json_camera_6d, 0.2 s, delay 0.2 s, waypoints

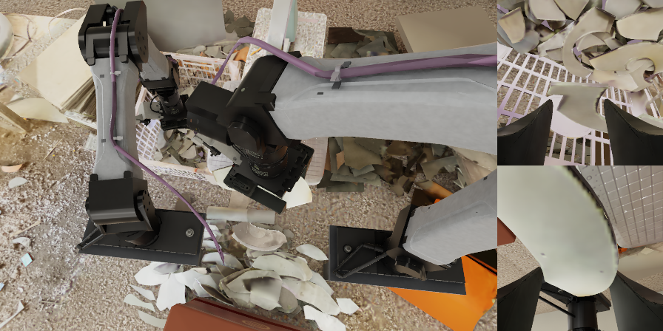R 69 44 515, 11 38 92, 51 -81 27, 65. L -195 -150 980, -4 35 94, -26 -91 33, 53. Camera 1060, -4 -39 -92
{"right": {"position": [0.069, 0.044, 0.515], "rotation": [-0.853, -0.443, 0.278, 0.512, -0.814, 0.274], "gripper": 0.065}, "left": {"position": [-0.195, -0.150, 0.980], "rotation": [-0.966, 0.228, -0.124, -0.257, -0.910, 0.327], "gripper": 0.053}}

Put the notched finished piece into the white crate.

{"right": {"position": [0.070, -0.006, 0.564], "rotation": [-0.950, -0.244, 0.196, 0.295, -0.908, 0.297], "gripper": 0.058}, "left": {"position": [-0.187, -0.110, 1.050], "rotation": [-0.975, 0.194, -0.111, -0.220, -0.914, 0.341], "gripper": 0.048}}
